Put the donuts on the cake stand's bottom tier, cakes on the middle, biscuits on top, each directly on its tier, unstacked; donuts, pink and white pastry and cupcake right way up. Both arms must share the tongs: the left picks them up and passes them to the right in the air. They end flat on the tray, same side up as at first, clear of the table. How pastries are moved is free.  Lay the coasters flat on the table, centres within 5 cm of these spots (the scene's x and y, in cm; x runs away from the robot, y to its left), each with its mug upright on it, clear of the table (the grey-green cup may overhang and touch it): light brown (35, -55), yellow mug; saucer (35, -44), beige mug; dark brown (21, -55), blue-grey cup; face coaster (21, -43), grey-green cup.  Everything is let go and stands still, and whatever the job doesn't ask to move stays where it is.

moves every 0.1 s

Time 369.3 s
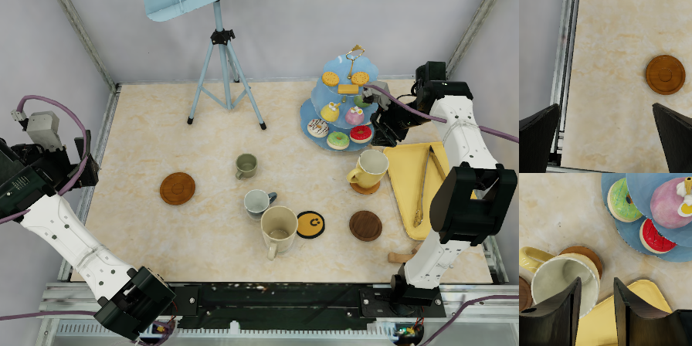C561 R567695385442576531548501588029 L393665346493559580600499509089

R468466483502497505500
R462467483503496506500
R461469484504496506500
R464475487504497506500
R465481488503498505500
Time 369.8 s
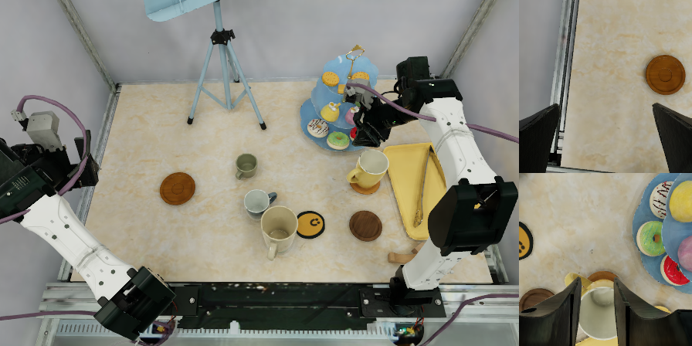C561 R552685378434571526539502592029 L393665346493559580600499509089

R464485489503498505500
R461488489503498504500
R473492493502499503500
R473495494502500502507
R472498495502500501507
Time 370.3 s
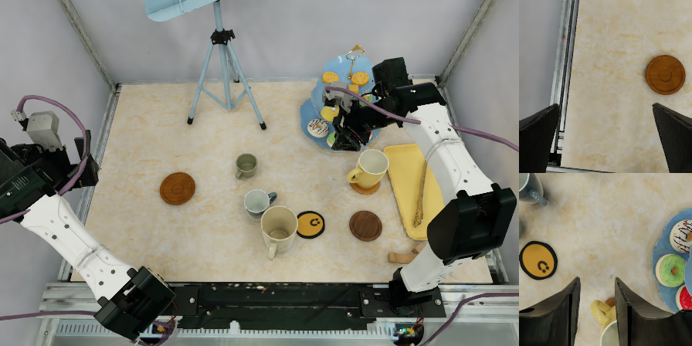C561 R537682373429568521531503595033 L393665346493559580600499509089

R464499493502499500505
R473499496503500499500
R476498499504501498500
R476499501504502497500
R474499501504501497500
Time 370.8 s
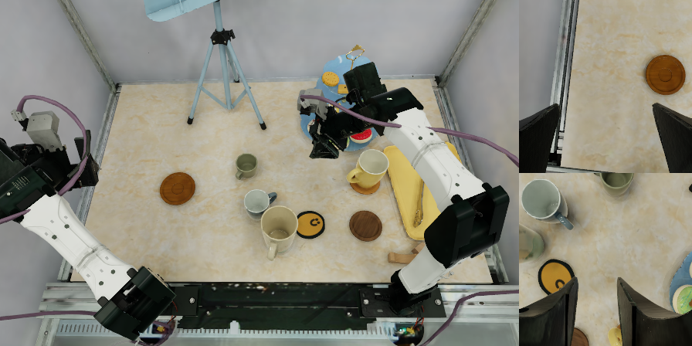C561 R523681366427567514523505597036 L393665346493559580600499509089

R467500498504499496507
R466501502504499494507
R464502505504499493505
R463507504504498491500
R466511501503498489500
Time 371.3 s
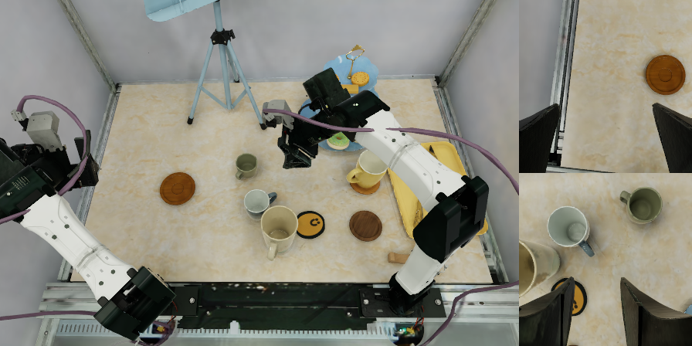C561 R506682360429570505511504599042 L393665346493559580600499509089

R476511502502500489500
R480512503502501488500
R483513503503501488500
R484514503503501488500
R484515502503501488500
